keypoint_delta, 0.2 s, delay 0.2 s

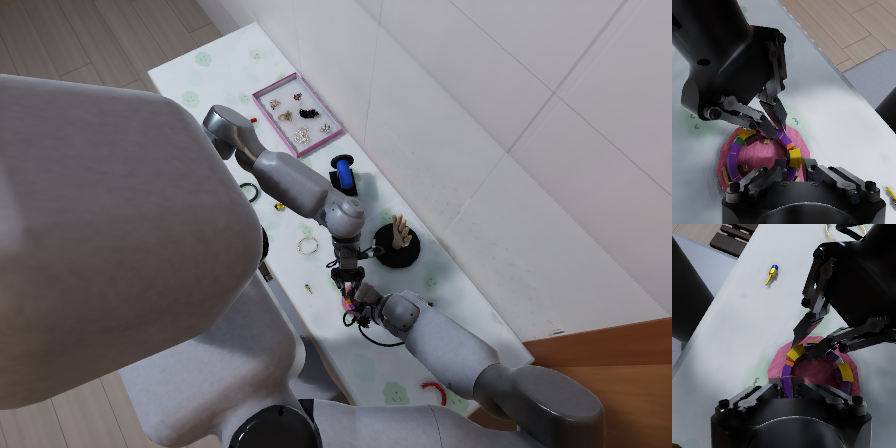R 55 1074 174, -32 93 19, 51 0 86, 9. L 37 1073 204, 4 87 -50, -100 1 -7, 15. Camera 1105, 0 93 38, 100 0 0

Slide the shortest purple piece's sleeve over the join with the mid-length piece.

R500499499504501508495501493 L499498500515500500485501498
